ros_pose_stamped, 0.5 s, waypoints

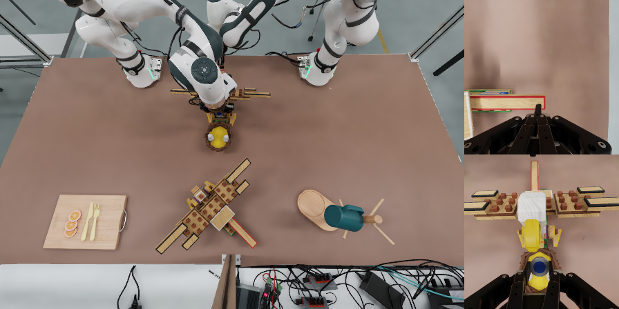R 366 -42 215, -25 2 -97, 6 100 1, 35. L -6 -43 106, 0 0 -100, -100 6 0, 0. Camera 827 28 939, -34 -2 -94, 0 100 -2
right_pose: {position: {x: 0.3663, y: -0.0422, z: 0.2145}, orientation: {x: -0.028, y: -0.991, z: -0.007, w: 0.127}}
right_gripper: {position: 0.0354}
left_pose: {position: {x: -0.0063, y: -0.0435, z: 0.1061}, orientation: {x: 0.685, y: -0.729, z: 0.002, w: 0.001}}
left_gripper: {position: 0.0000}

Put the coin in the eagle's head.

right_pose: {position: {x: 0.3500, y: -0.0497, z: 0.2238}, orientation: {x: -0.033, y: -0.993, z: -0.004, w: 0.116}}
right_gripper: {position: 0.0000}
left_pose: {position: {x: -0.0064, y: -0.0433, z: 0.1063}, orientation: {x: 0.685, y: -0.729, z: 0.001, w: 0.001}}
left_gripper: {position: 0.0001}
